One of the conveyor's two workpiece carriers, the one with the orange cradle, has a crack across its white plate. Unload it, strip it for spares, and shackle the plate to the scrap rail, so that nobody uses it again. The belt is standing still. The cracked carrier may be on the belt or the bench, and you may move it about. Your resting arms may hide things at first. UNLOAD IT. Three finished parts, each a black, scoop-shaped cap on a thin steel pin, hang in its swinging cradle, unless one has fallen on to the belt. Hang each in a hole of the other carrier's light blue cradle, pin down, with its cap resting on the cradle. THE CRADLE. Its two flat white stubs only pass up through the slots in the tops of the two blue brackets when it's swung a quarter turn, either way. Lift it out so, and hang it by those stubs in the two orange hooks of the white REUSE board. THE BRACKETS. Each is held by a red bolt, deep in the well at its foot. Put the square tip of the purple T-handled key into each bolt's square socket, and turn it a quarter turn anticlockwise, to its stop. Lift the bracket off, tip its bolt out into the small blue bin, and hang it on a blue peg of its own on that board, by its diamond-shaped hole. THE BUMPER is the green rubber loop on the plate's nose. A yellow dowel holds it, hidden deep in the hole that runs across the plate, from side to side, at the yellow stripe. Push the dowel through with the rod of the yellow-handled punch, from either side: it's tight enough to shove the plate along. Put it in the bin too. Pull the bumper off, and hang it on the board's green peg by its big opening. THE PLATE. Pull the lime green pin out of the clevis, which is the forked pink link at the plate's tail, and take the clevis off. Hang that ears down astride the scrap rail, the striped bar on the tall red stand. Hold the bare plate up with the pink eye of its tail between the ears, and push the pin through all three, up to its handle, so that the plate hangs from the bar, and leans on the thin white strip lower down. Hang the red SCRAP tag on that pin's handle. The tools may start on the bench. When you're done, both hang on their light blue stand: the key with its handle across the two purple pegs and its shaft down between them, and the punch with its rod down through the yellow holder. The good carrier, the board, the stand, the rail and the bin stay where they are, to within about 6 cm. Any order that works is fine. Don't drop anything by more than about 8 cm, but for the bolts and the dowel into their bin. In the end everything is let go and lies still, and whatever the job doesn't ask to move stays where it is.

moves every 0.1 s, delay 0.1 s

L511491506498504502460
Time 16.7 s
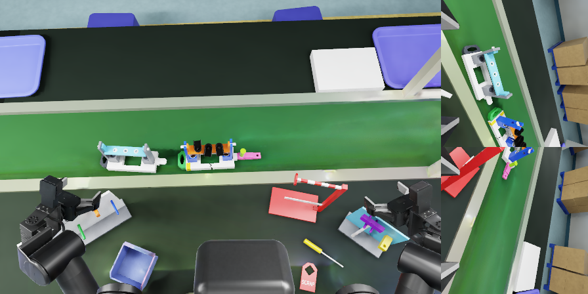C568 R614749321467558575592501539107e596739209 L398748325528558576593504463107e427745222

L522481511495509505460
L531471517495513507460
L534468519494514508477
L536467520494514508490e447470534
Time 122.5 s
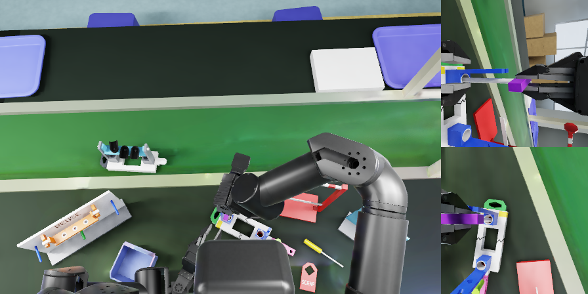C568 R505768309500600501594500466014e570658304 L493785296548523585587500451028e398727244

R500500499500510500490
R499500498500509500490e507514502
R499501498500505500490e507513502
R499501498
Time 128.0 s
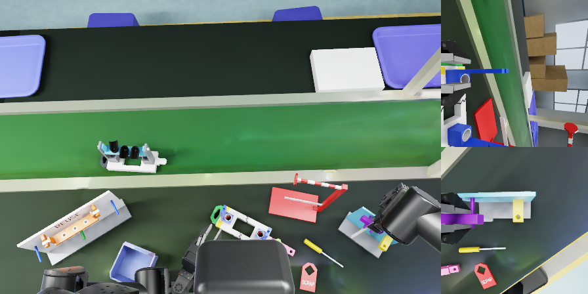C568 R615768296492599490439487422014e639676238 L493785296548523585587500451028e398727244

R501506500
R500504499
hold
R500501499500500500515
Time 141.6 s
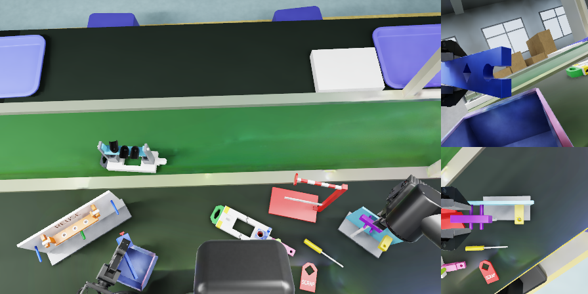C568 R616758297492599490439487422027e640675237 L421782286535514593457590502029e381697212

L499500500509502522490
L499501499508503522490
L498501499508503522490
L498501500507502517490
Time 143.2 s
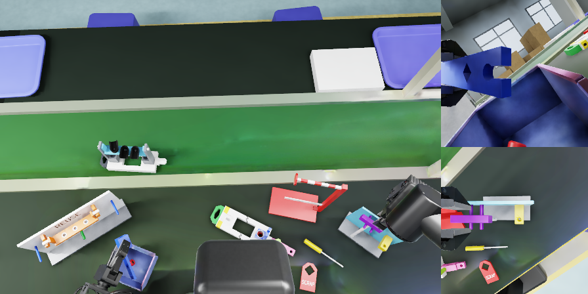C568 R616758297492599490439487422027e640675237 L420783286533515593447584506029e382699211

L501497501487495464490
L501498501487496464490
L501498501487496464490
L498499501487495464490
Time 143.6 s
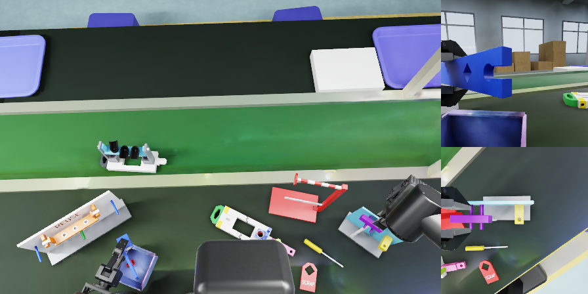C568 R616758297492599490439487422027e640675237 L421782285534514593502599484029e379694216

L498500502486495464490
L497500503487495464490
L498500502487494464490
L498501501493496480490
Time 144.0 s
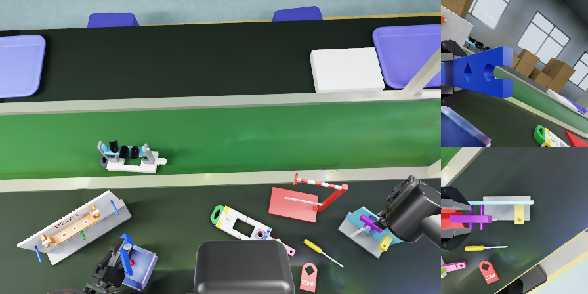C568 R616758297492599490439487422027e640675237 L421782286535514593555577468029e379696217

L498500501499499496490
hold
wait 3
L499496503497495497490
L498491506495490493490
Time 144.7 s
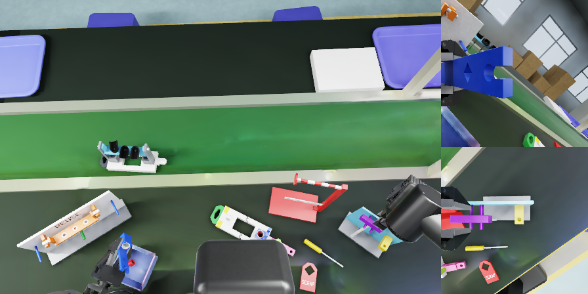C568 R616758297492599490439487422027e640675237 L420782286532514593565569467029e380698216

L500490507494488492490
L499492507494487491490
L500496507494488490490
L499501508494487491490
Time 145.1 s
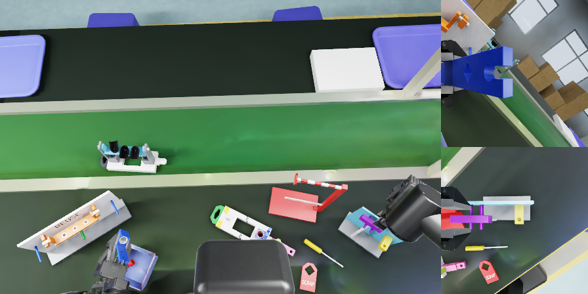C568 R616758297492599490439487422027e640675237 L419779289517520597578557475029e379695218

L499504509494487491490
L499505508494487490490
L498506509494486491490
L499507510494486491490
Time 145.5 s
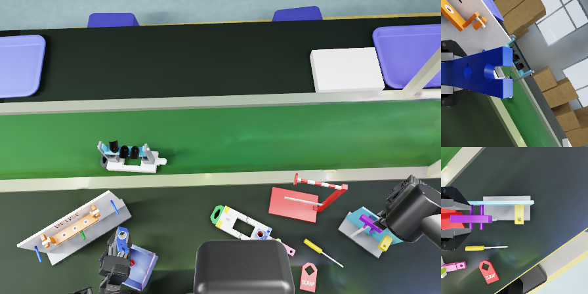C568 R616758297492599490439487422027e640675237 L418781293500528596589544487029e380696215

L500508510495487490490
L499509510495487490490
L498509510495486491490
L500509511495486491490
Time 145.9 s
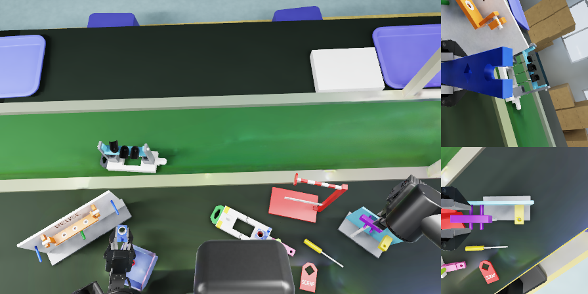C568 R616758297492599490439487422027e640675237 L416786296486538591595530502029e382701212

L500509511495486490490
L499509511495487490490
L499509512495487491490
L499509513495487491490
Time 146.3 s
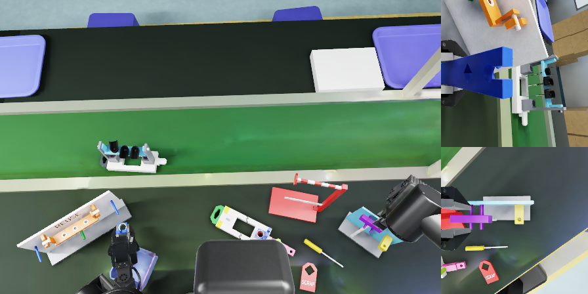C568 R616758297492599490439487422027e640675237 L415792299472551581596517522029e386707210

L499508513495486490490
L498508513495486491490
L500503510498492495490
L500502509499494496490
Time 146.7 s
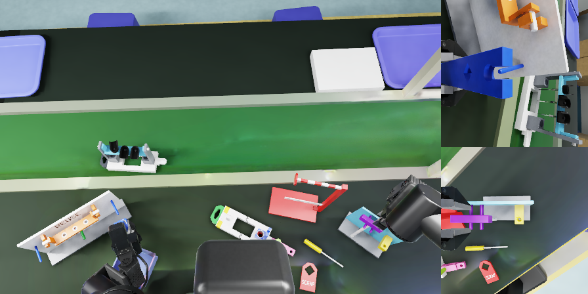C568 R616758297492599490439487422027e640675237 L414796303466560572592508537029e389713210

L498505507497492495490
L498504508497492495490
L499502507499495497490
L499501506499496497490
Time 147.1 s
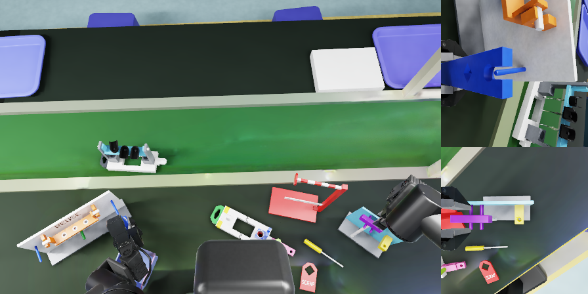C568 R616758297492599490439487422027e640675237 L414798305463566566589504546029e391716210

L498503504498495497490
L498503505499495497490
L499504505499495497490
L498503505498495497490
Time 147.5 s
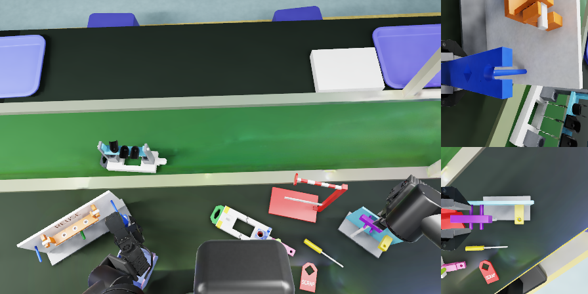C568 R616758297492599490439487422027e640675237 L414800305462569562586501551029e392718211

L498501504499497498490
L498499504
hold
hold
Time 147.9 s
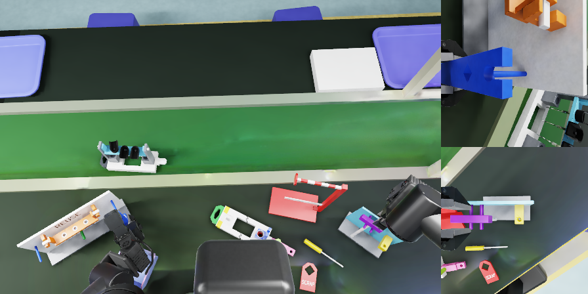C568 R616758297492599490439487422027e640675237 L413800306462571559584500554029e393719211

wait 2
L499500502
L498501504
L497501505
L497500505
L497500505
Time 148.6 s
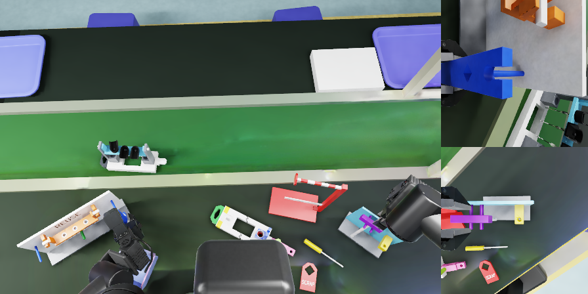C568 R616758297492599490439487422027e640675237 L413801308462571559584500554029e393720212

L497500504
L497500504
L497501505
L497501505
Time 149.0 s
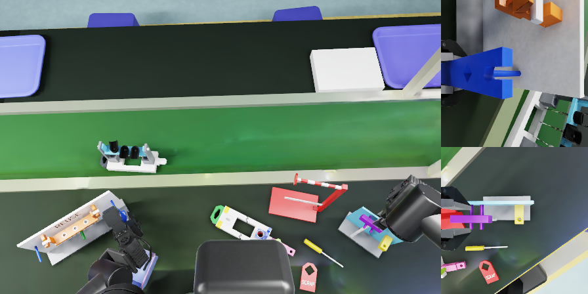C568 R616758297492599490439487422027e640675237 L412801309462571559584500554029e393720213

L497500505
L497500504
L497500504
L498500503
